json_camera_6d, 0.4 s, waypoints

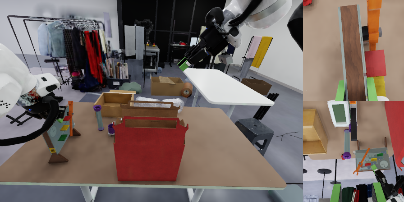R 125 -144 531, -68 63 38, -3 49 -87, 40. L -405 80 553, -10 57 81, 99 -1 13, 26. Camera 532, 6 -87 -49
{"right": {"position": [0.125, -0.144, 0.531], "rotation": [0.733, 0.604, 0.314, -0.029, 0.489, -0.872], "gripper": 0.040}, "left": {"position": [-0.405, 0.080, 0.553], "rotation": [-0.087, -0.820, 0.566, 0.991, -0.012, 0.134], "gripper": 0.026}}

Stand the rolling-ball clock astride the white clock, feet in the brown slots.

{"right": {"position": [0.125, -0.144, 0.531], "rotation": [0.733, 0.604, 0.312, -0.031, 0.489, -0.872], "gripper": 0.040}, "left": {"position": [-0.395, 0.038, 0.533], "rotation": [-0.016, -0.816, 0.577, 0.997, 0.028, 0.068], "gripper": 0.000}}
